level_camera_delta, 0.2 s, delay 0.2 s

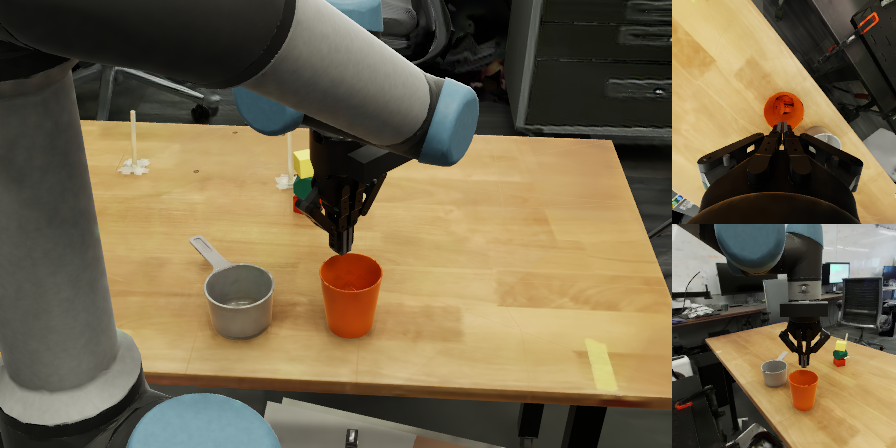R 9 633 872, -1 100 0, -73 -1 -69, 1. Camera 757, 0 58 82, 100 0 0

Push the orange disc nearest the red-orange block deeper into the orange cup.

R500439499501500500548
